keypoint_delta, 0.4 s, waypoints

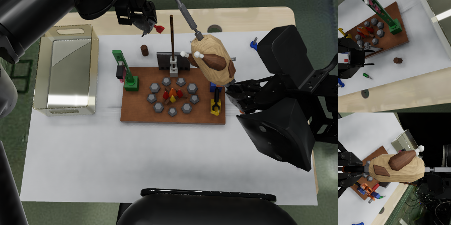R 95 523 191, -54 73 42, 68 7 73, 13. L -92 640 428, 26 95 -18, 36 8 93, 22. Camera 821, -6 96 29, 100 6 0

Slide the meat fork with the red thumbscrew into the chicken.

R500500500509501509492499491 L444422485550472478583468518
